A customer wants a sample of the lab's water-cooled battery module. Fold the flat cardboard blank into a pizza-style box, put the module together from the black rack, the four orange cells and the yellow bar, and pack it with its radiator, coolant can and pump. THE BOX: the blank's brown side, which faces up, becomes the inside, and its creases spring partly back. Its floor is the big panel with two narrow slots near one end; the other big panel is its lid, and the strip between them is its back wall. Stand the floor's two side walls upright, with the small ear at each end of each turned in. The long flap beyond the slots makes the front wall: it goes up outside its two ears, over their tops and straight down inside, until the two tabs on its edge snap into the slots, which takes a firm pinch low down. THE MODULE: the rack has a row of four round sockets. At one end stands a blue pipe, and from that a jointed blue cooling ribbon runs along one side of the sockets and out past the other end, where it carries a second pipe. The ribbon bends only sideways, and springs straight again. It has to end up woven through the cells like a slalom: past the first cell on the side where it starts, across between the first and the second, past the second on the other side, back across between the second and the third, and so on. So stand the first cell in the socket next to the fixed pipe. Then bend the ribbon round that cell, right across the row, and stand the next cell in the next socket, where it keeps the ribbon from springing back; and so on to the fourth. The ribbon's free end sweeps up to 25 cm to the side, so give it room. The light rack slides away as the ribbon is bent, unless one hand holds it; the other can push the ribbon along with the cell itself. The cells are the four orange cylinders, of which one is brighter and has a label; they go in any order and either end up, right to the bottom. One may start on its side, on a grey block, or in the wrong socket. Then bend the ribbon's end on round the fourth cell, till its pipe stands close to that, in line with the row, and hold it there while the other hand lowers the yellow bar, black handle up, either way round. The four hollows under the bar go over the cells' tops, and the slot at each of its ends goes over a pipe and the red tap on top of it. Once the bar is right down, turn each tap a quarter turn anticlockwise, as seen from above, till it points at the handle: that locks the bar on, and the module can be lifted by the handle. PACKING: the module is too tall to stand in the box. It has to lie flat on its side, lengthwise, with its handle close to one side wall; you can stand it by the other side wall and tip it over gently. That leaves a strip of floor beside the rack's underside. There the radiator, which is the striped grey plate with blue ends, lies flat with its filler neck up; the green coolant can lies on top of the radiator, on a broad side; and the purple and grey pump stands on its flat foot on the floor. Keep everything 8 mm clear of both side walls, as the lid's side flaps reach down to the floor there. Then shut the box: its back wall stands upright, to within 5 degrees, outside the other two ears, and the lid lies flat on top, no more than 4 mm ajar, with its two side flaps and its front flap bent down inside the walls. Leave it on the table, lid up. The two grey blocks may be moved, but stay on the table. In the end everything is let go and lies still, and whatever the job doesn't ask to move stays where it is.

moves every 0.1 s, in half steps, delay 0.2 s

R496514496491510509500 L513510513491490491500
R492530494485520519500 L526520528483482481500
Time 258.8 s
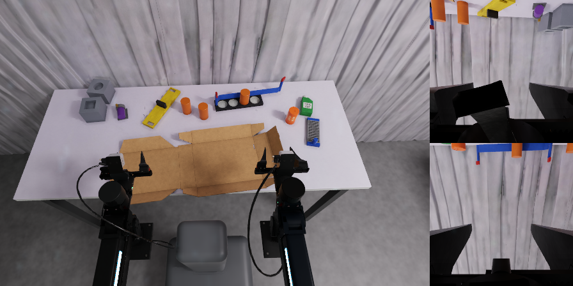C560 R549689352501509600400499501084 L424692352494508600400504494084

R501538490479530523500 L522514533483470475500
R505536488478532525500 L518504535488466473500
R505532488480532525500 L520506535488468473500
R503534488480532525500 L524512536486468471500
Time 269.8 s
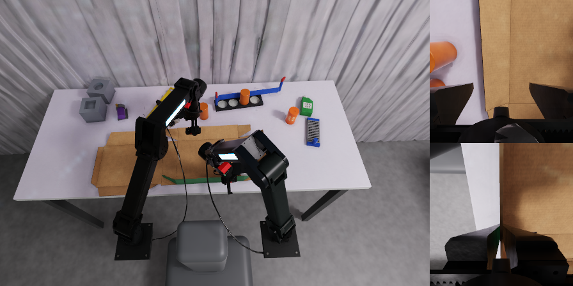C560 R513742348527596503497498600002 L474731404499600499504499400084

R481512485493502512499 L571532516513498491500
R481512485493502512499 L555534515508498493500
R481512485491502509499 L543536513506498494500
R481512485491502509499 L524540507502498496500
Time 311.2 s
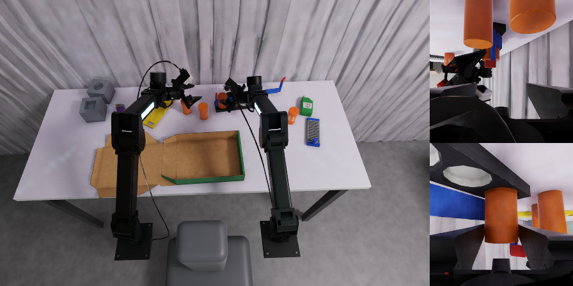C560 R505734446426553542450498414046 L478714439581539544452499588074

R502516498494504496490
R502518498494504496490
R502518498494504496490
R502518498494504496490
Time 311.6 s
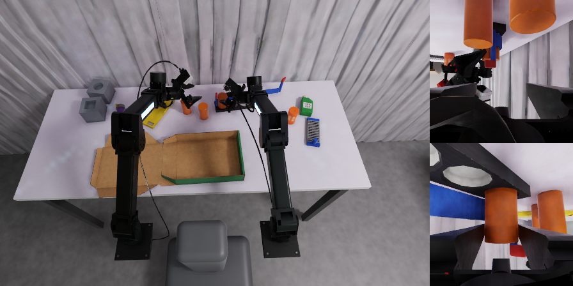C560 R505734446426553542450498414046 L478714439581539544452499588074

R502516498494504496490
R502520496495504490490
R500524494495502484490
R505526488495506480490
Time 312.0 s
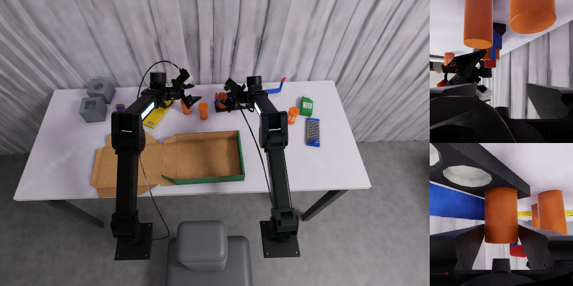C560 R505734446427554542450498414046 L478714439581539544452499588074

R511528485495508480490
R533530478493516484490
R550530473493520488490
R545530481493518490490
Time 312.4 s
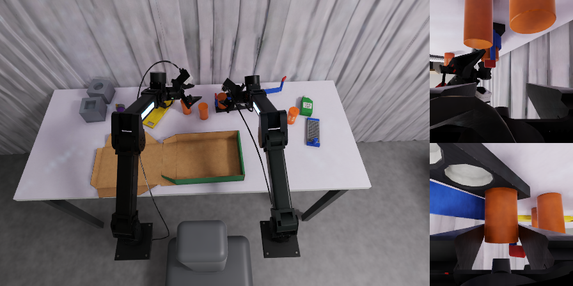C560 R505734444431558543448502414046 L478714439581539544452499588074

R545528487493518492490
R547528487493520492490
R549528487491522491490
R547528491491520489490
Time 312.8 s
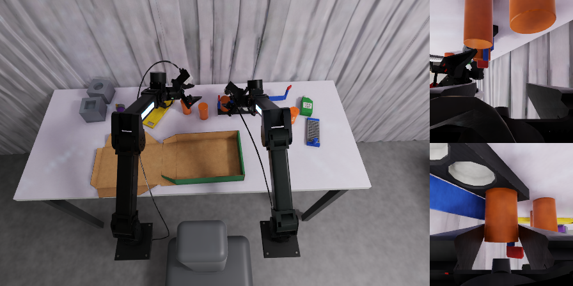C560 R508734440433558547444503417046 L478714439581539544452499588074

R540528494491518489490
R540524496494516496490
R540522494494516502490
R534514498496514508490
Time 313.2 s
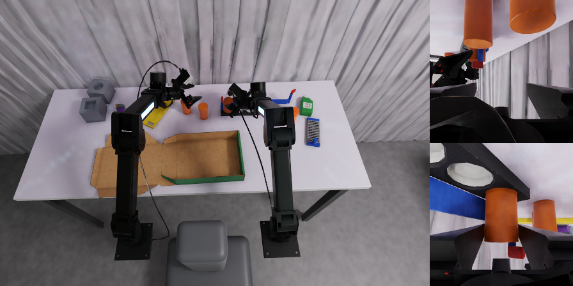C560 R512734438436558550440502420046 L478714439581539544452499588074

R526508502497510512490
R520510503498508506490
R518510505498506502490
R512510505498506498490
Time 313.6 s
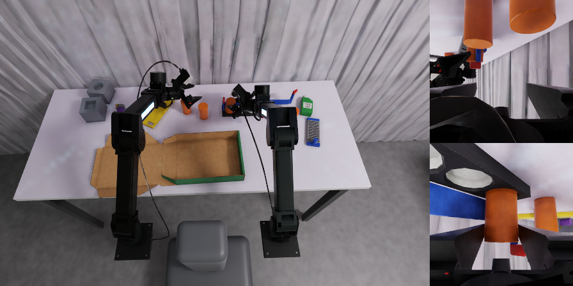C560 R514734438433553552437498422046 L478714439581539544452499588074

R510510505498506498490
R512512505498506496490
R512510505498506496490
R512512505498506496490
R512512505498506496490
R512510505498506496490
R512512505498506496490
R512512505498506496490
R512512505498506496490
R512512505498506496490
R512512505498506496490
R510510505498506498490
R510510503498506498490
R508510502
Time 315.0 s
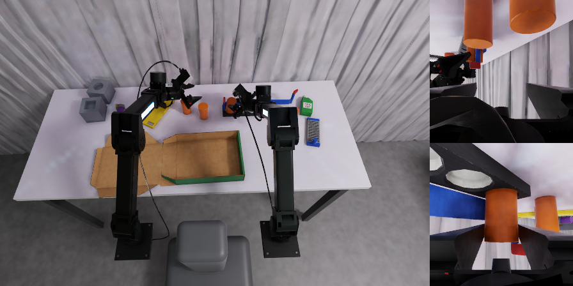C560 R515734438433553552437496422046 L478714439581539544452499588074

R508510502
R508510502
R508510502
R508510502
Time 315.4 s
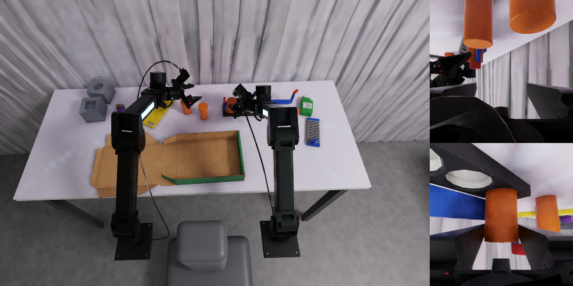C560 R515734438433552553437496423046 L478714439581539544452499588074

R508510502
R508510502
R508510502
R508508502
R506506500498502498525 L530500500496496506500
R502502500500500498525 L560500500493494512500
R496498498500498500521 L582502499491492513500
R488490493500494506500 L556506497493494510500
R487488491500494506500 L526516500494492508500
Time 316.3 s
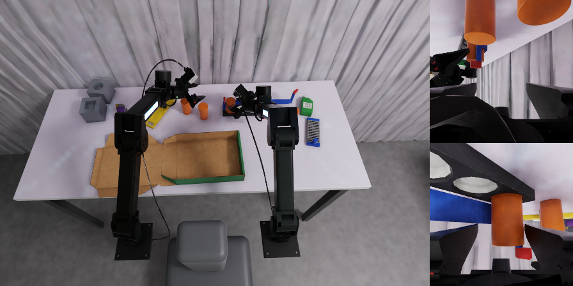C560 R517735439436554555434498425067 L485713439578542546451498587074

R487488491500494506500 L512516505494490508500
R495478486500492506500 L510512505494494506500
R501468480500492506500 L510510501
R516452467500492506500 L502512500
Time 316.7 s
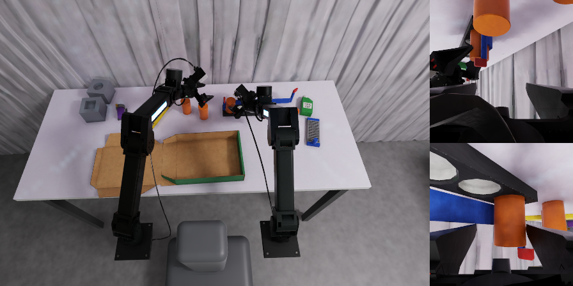C560 R518735439437554555434499425070 L492713439575547547448497586074

R529436460502492506500 L498512502
R518438467504490508500 L498510502
R524448473504490508500 L498510502
R532458470502490508500 L498510502
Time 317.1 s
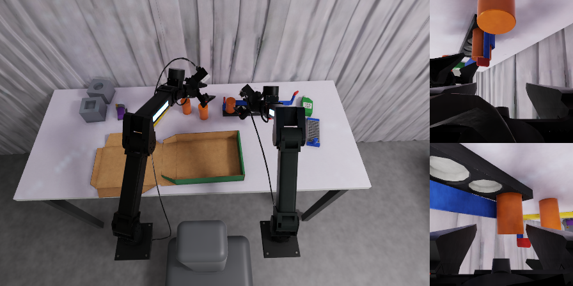C560 R525730435438556556432498427070 L493713439575548546449498586074

R542456469504490508500 L498510502
R550456471506492508500 L498510502
R550462473504492506500 L498510502
R548466473504490506500 L498508502
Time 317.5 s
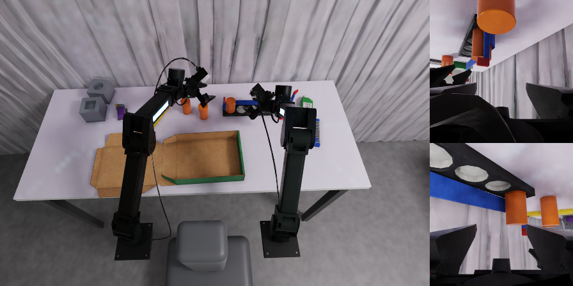C560 R538726430439555557430498428070 L493713439575548546449498586074

R519470479504488508500 L498504502
R523470481506490508500
R531470478507490508500
R548470475507492508500
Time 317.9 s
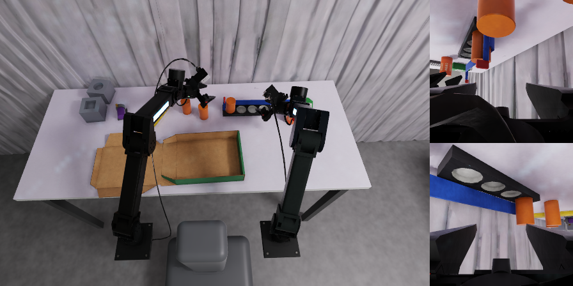C560 R548725427440557557430498429070 L493714439574549546448499585074

R529470482506492508500
R525470483506492508500
R529470482507490508500
R549472477507492508500
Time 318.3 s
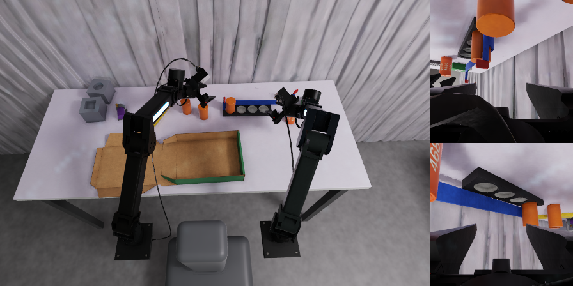C560 R559725424442557558429498430070 L493714439574549546448499585074

R531476484505492510500
R525478483505492510500
R527478482505490510500
R547476479505492510500
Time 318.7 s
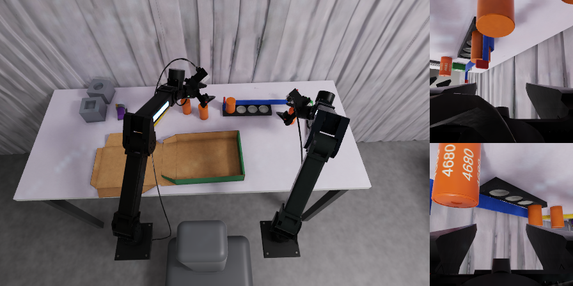C560 R571724422443557559428500431070 L493714439574549546448499585074

R529478482505494510500
R525478483505494510500
R525476487507492510500
R535476484507494510500
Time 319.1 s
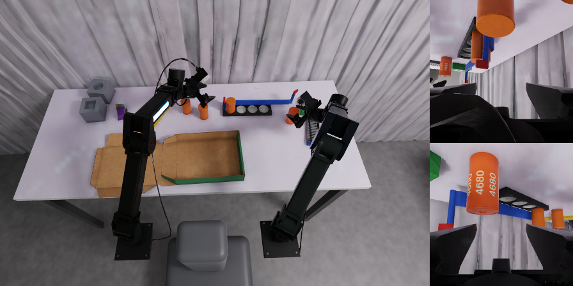C560 R581724418443557560427500431070 L493714439574549546448499585074

R531476484505494510500
R513484489507494510500
R494492494507494512500
R492496498507494512500
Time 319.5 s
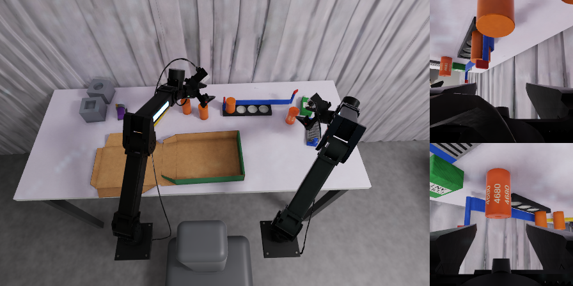C560 R592725415444557560427500432070 L493714439574549546448499585074

R494492500507494510500
R494486502509496511500
R492482502509496511500
R490486501509496511500
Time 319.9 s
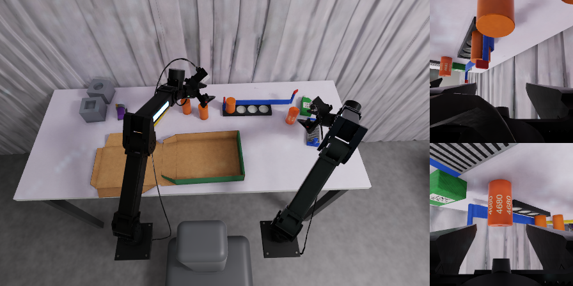C560 R594728414444557560427500432070 L493714439574549546448499585074

R490488501507494510500
R488484503507494510500
R486478503507494510500
R484474503509496511500
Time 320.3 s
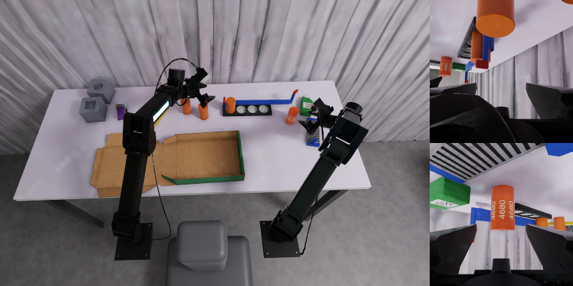C560 R596730414444557560427500432070 L493714439574549546448499585074

R482474503509496511500
R482472505507496510500
R484468507509494511500
R484468505509494511500
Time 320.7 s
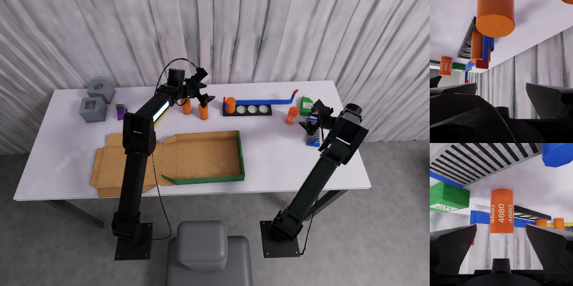C560 R596731414444557560427500432070 L493714439574549546448499585074

R482470505507494512500
R480472503507496512500
R480474503507496512500
R482472503507496510500
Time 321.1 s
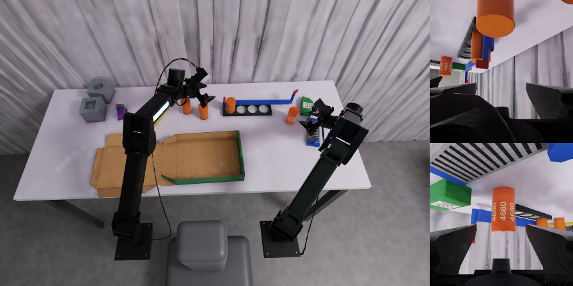C560 R596731414444557560427500432070 L493714439574549546448499585074

R484468507509494511500
R484468505509494511500
R482470505507496510500
R482472503507496510500
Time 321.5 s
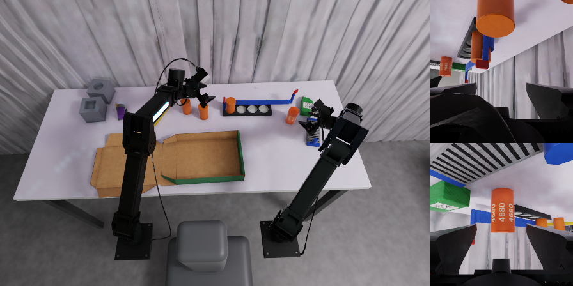C560 R596731414444557560427500432070 L493714439574549546448499585074

R482472503507496510500
R484470505509496511500
R482468505507494510500
R482468505507494510500
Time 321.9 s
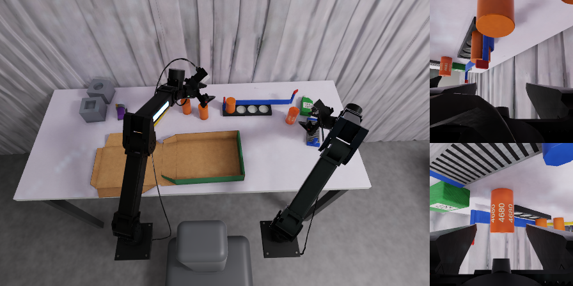C560 R596731414444557560427500432070 L493714439574549546448499585074

R482470505507496510500
R482472505507496510500
R482472505507496510500
R482470505509494511500
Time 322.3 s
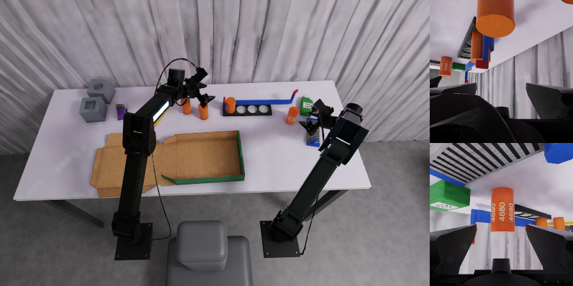C560 R596731414444557560427500432070 L493714439574549546448499585074

R482470505509494511500
R482470505507496510500
R482470505509496511500
R482470505507496510500
R484468507509494511500
R484466507509494511500
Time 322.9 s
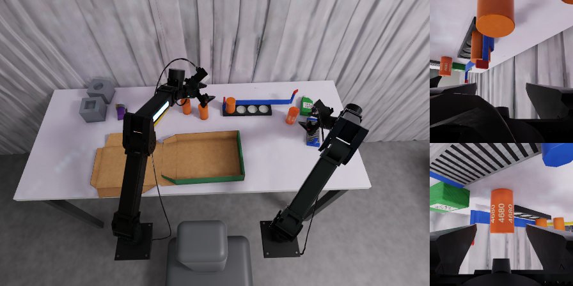C560 R596731414444557560427499432070 L493714439574549546448499585074

R482470505507494510500
R480474503507496510500
R482474503507496510500
R482472505507496510500
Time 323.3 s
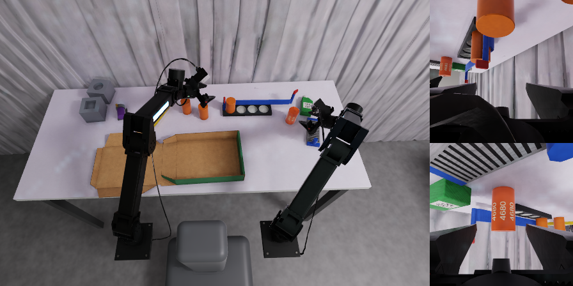C560 R596731414444557560427500432070 L493714439574549546448499585074

R484468505507496510500
R484468505507494508500
R484468505507494508500
R484472505507496510500
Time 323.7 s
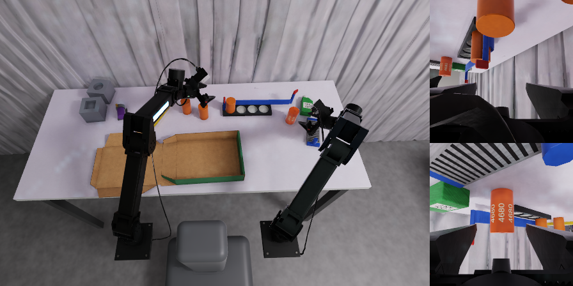C560 R596731414444557560427500432070 L493714439574549546448499585074

R482474505507496510500
R482474505507496510500
R482472505507496510500
R482472503507496510500
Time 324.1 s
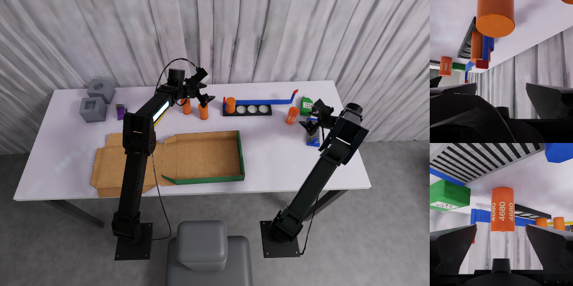C560 R596731414444557560427500432070 L493714439574549546448499585074

R482472503507494510500
R482470505507494510500
R484470505507496510500
R482474503507496510500
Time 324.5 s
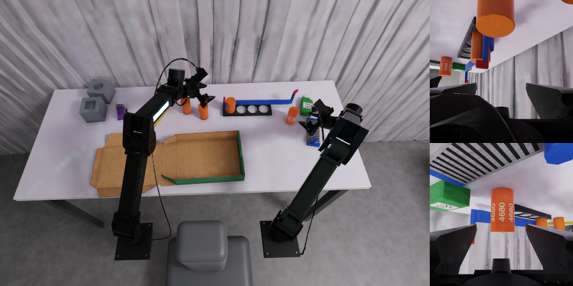C560 R596731414444557560427500432070 L493714439574549546448499585074

R482474503507496510500
R482472505507496510500
R484470505507496510500
R484470505509494509500
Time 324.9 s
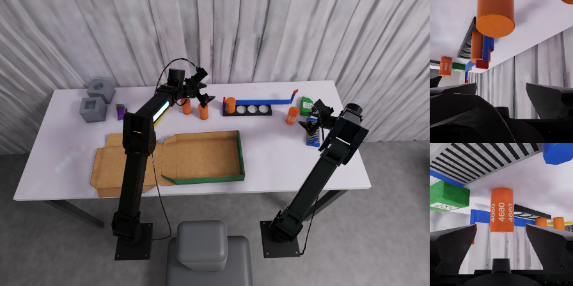C560 R596731414444557560427500432070 L493714439574549546448499585074

R482470505509494509500
R482470505507496510500
R484470505507496510500
R484470505507496510500
R482470505507494510500
R482470505507494510500
R482472505507496510500
R482474503507496510500
R482474503507496510500
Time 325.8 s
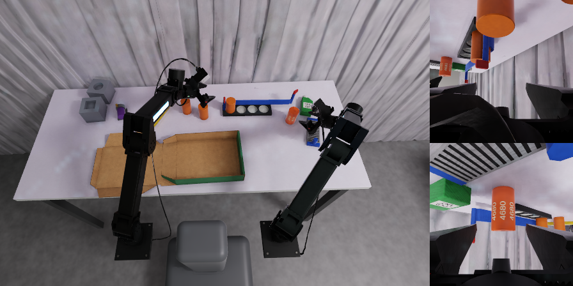C560 R596731414444557560427500432070 L493714439574549546448499585074

R482472505507496510500
R484470505507496510500
R484470505509494509500
R482470505509494509500
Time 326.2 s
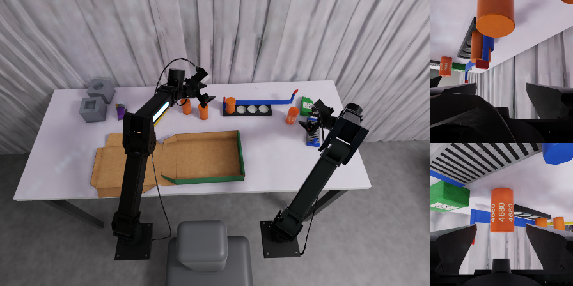C560 R596731414444557560427500432070 L493714439574549546448499585074

R469472516509494513505
R458474526511494513505
R450474529511492515500
R461474520509494515500
R467474516509494515506
R469476514509494515506
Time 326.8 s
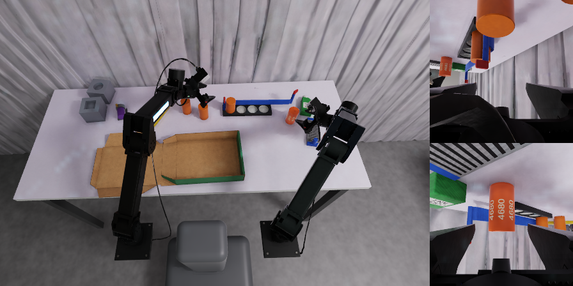C560 R592731417443555561427501431074 L493714439574549546448499585074

R465476514509492515500
R465476514509492513500
R467474514509494513500
R467474514509494513500
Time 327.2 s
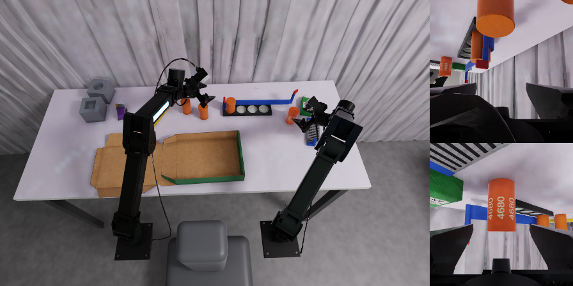C560 R590731419442554561428500431080 L493714439574549546448499585074

R467476512507494514500
R471474508507492512500
R476476503507492512500
R478474501505494512500
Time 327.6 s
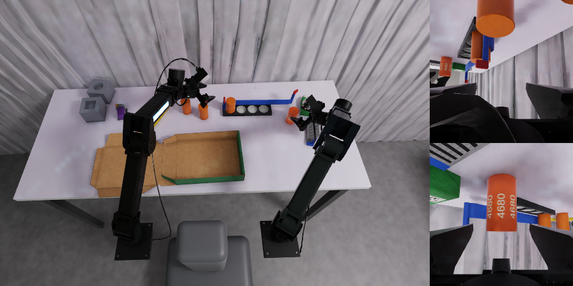C560 R588731421442552562427500431080 L493714439574549546448499585074

R480474501505494512500
R480474501507494510500
R480474503507492510500
R480474503507492510500
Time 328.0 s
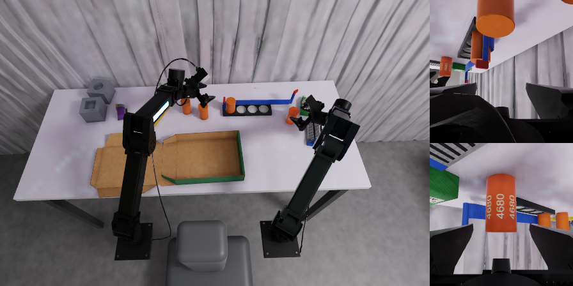C560 R588732421441552562427500431080 L493714439574549546448499585074

R480472501507494510500
R478476501505494512500
R480474501505494512500
R480470503507492510500
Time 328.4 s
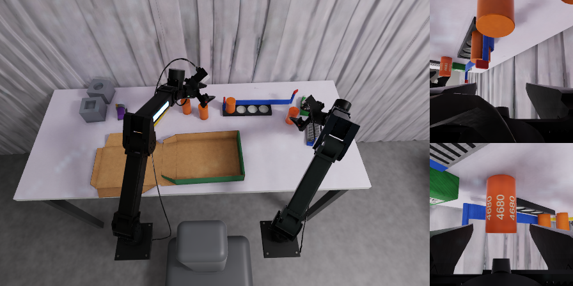C560 R588732421441552562427500431080 L493714439574549546448499585074

R480472501507492510500
R480472501507492510500
R478474501507494510500
R480474501507494510500
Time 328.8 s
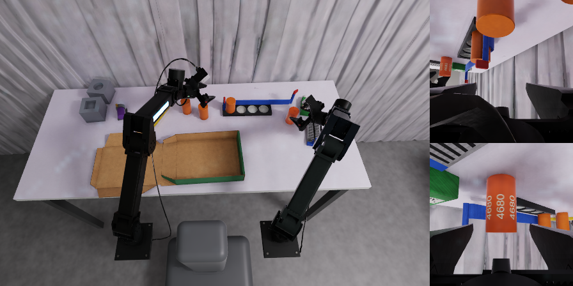C560 R588732421441552562427500431080 L493714439574549546448499585074

R480472503507494510500
R482468505507492510500
R480468503507492510500
R480472501507492510500
